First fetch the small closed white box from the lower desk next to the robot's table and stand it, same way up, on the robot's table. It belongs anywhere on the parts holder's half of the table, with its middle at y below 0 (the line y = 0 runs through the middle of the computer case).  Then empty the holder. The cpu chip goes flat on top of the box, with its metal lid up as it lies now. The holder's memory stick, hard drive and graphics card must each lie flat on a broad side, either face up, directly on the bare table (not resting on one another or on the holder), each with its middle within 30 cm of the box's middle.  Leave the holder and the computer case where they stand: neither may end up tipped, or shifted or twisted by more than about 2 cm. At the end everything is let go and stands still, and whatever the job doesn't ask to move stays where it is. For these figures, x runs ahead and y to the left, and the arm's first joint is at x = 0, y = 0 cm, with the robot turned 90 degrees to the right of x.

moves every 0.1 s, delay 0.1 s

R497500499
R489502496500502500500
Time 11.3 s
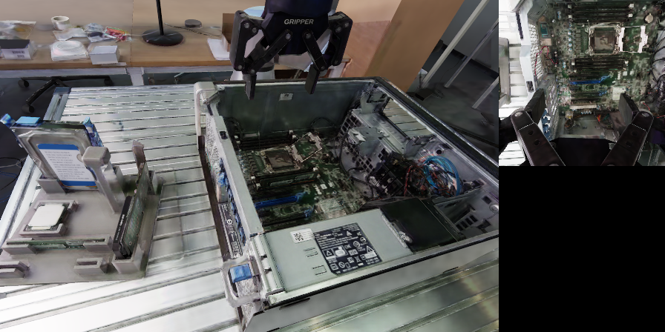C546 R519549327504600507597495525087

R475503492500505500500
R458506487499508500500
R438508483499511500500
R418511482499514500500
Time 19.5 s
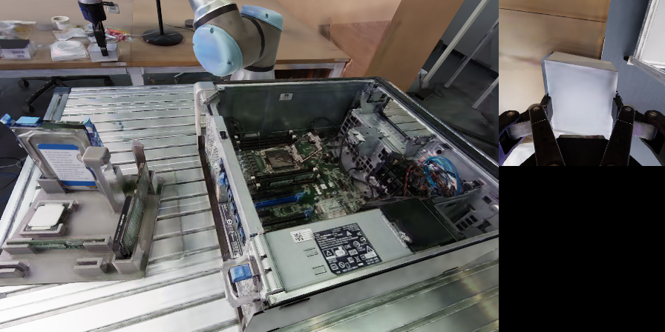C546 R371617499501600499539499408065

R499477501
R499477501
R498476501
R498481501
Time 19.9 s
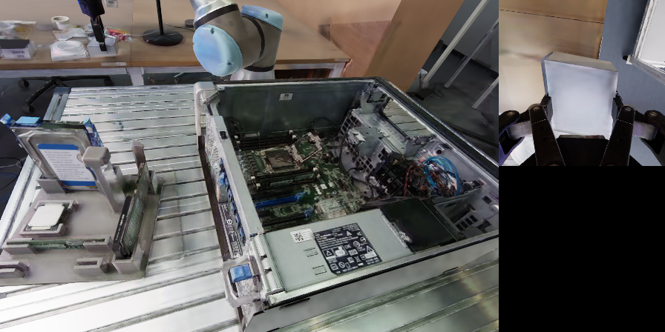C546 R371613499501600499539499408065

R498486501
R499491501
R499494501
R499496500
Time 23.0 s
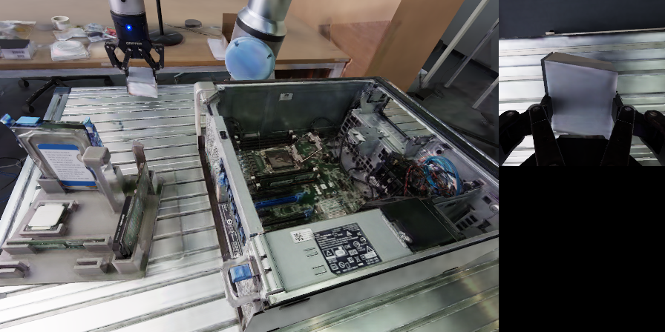C546 R439596408500600500597500525065

R508502497
R504502499
R503501500
R502501500
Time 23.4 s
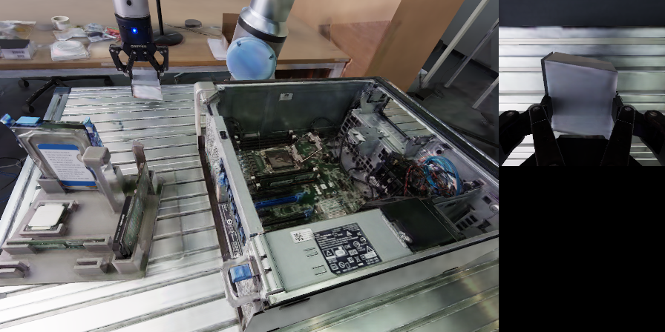C546 R441596407500600500596500528065

hold
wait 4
R499506500
R499511500
R499516500
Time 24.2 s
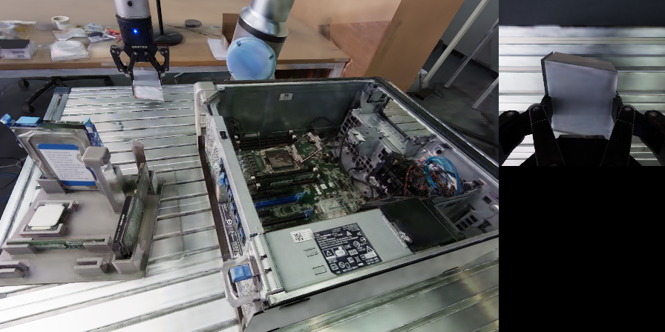C546 R441597407501600500596499528065

R500519500
R500518500
R500516500
R500512500500500500517
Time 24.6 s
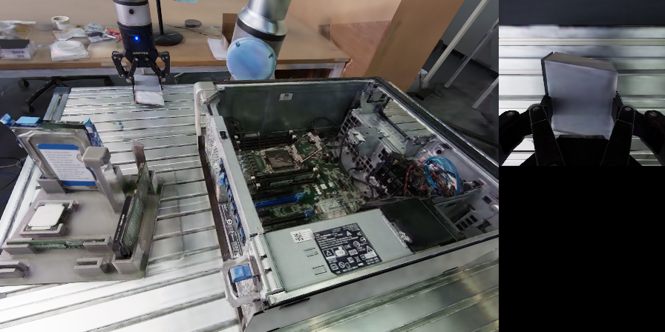C546 R441601407501600500596499528065

R500507500500500500517
R500504500500500500517
R500502500500500500517
R500500500500500500514
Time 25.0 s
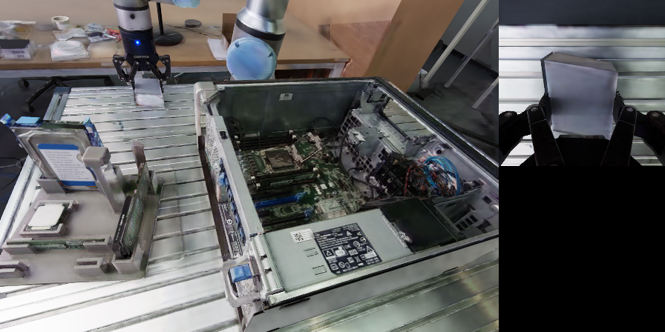C546 R441602407501600500596499528082

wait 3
R500494500
R500489500
R500484500
R499480500
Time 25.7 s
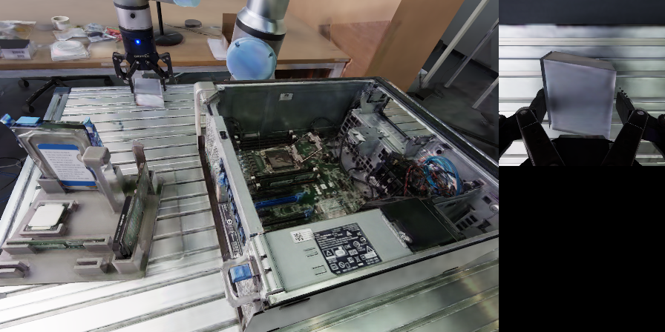C546 R441601407501600500596499528082

R499478500
R499477500
R499477500500500501460
R500477500500500501460
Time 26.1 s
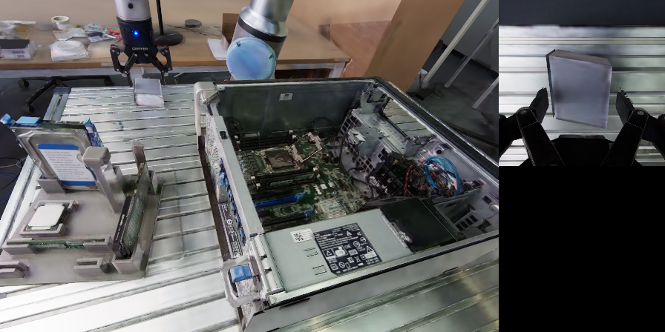C546 R441596407501600500596499528082

R500476500500500501460
R500476500
R499482500500500500474
R499487500500500500488
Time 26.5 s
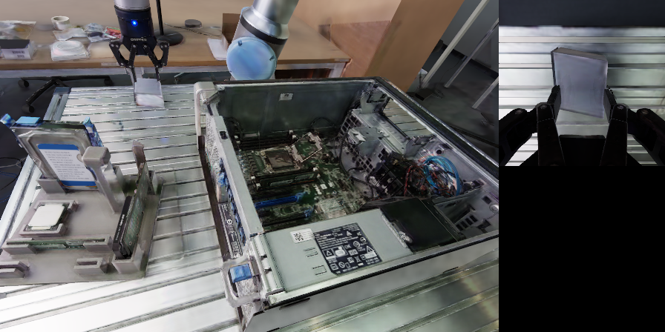C546 R441590407500600500596500528041

R499493500
R499496500
R499498500
hold
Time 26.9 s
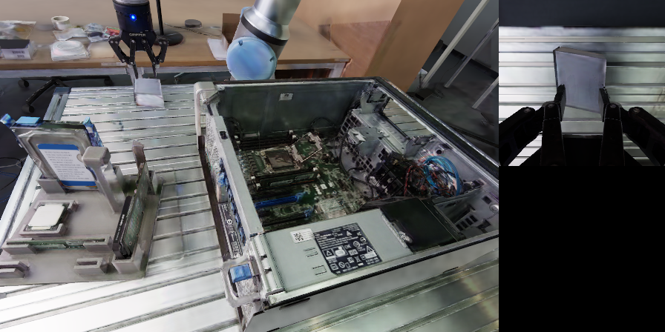C546 R441589407500600500596500528042

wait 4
R500499498
R497496492
R492491483500501500500
R487485470500502500500
R483479456500503500500
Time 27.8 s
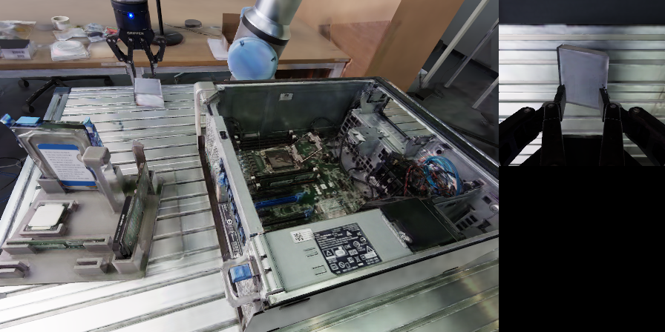C546 R439587403500600500596500527042

R481473441500504499500
R481468426500505499500
R484464411500506499500
R489461397500506500500
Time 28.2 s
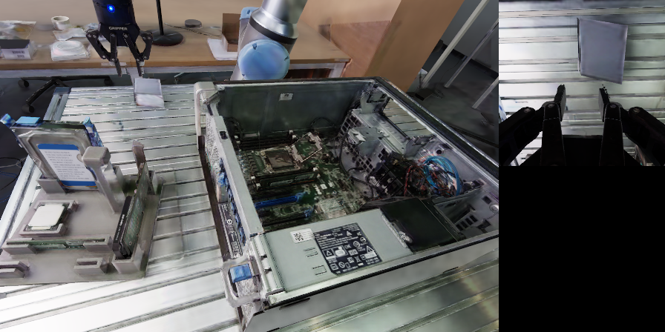C546 R434579387500600500597500524042

R498459385500506500500
R509458375500507500500
R511468402500505500500
R522468398500505500500
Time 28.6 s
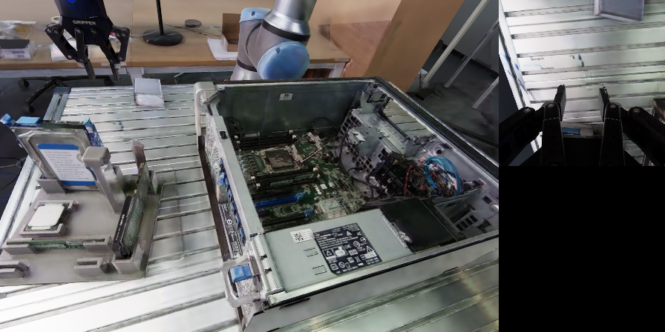C546 R434569360500600500598500519042

R532468394500505500500
R545467385500506500500
R539474408500504500500
R548474408500505500500
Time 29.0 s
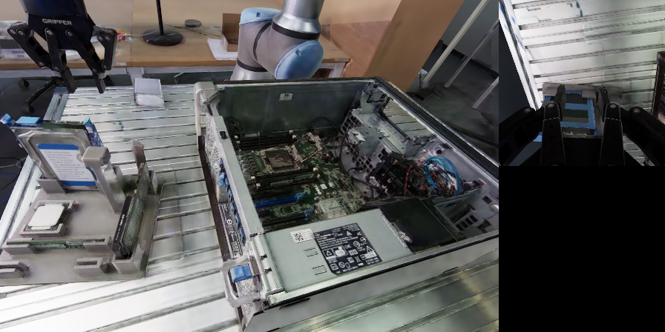C546 R441563337500600500599500515042

R555475410500504500500
R563475410500505499500
R568477413500504499500
R567479423500504499500
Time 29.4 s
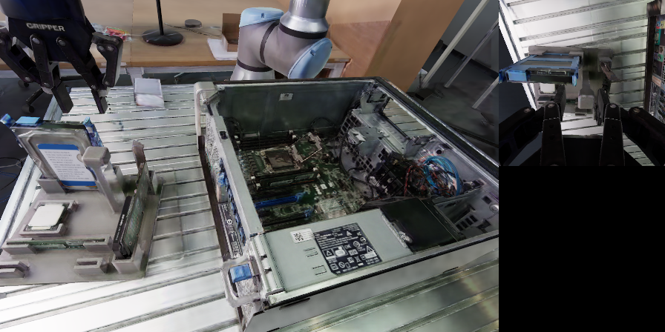C546 R454556316500600500599500511042

R559484438500503500500
R545488455
R530493472
R517497484
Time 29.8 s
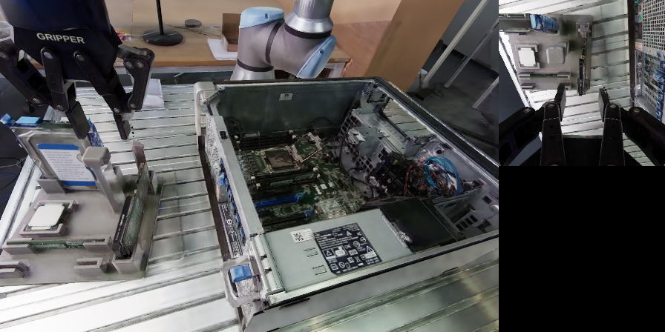C546 R467552301500600500600500509042

R509499492
R504500496
R502501499
hold
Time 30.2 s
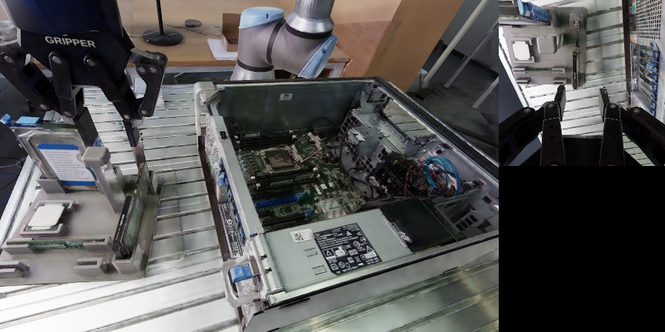C546 R469552299500600500600500508042

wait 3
R499506500
R498512500
R497517500
R497520500
R496521500
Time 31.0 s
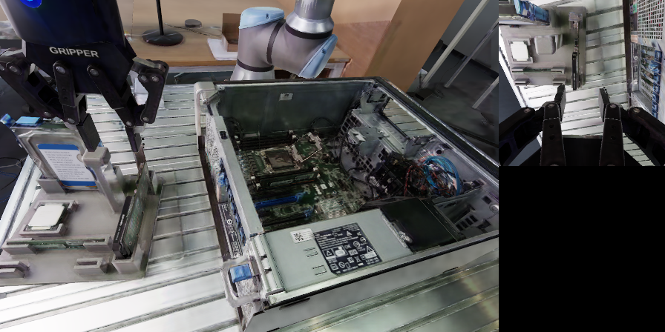C546 R469555299500600500600500508042

R496522500
R496522500
R496523500
R496523500
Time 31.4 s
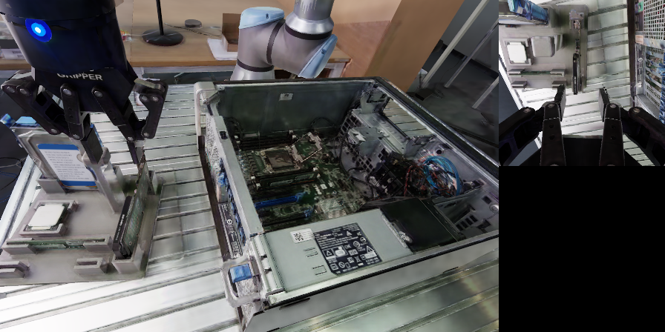C546 R468561299500600500600500508042

R497523500
R497523500
R497523500
R496522500
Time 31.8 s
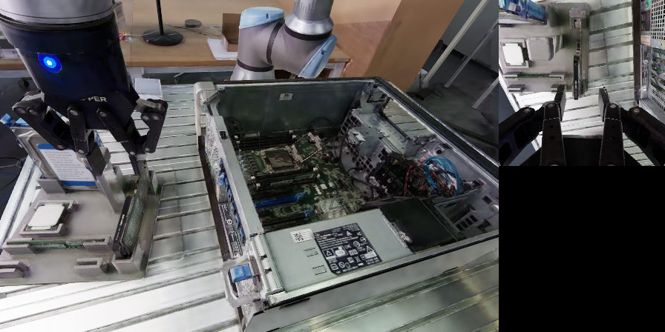C546 R467566299500600500600500508042

R496522500
R496522500
R496523500
R497523500
